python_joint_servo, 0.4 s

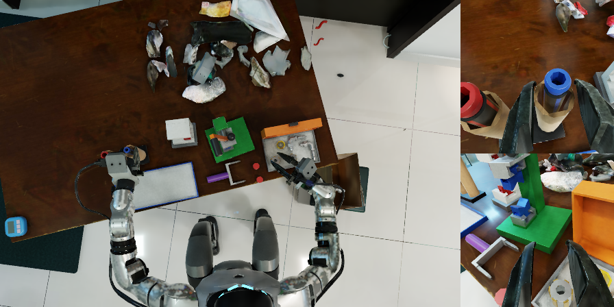R joints -22 -40 7 26 41 0 53, 349 -142 106, 65 75 -13, 73 -66 -18, 26. L joints -22 50 7 3 -50 39 -1, 392 292 150, 91 0 -42, 1 -100 1, 33. Camera 261 5 1189, 10 -1 -99, -5 -100 0
right.servo_j([-0.385, -0.702, 0.130, 0.446, 0.723, 0.004, 0.919])
right.gripper.move(0.026)
left.servo_j([-0.381, 0.865, 0.123, 0.060, -0.872, 0.688, -0.010])
left.gripper.move(0.033)

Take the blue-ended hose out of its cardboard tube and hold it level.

left.servo_j([-0.389, 0.864, 0.117, 0.060, -0.863, 0.684, -0.009])
left.gripper.move(0.029)
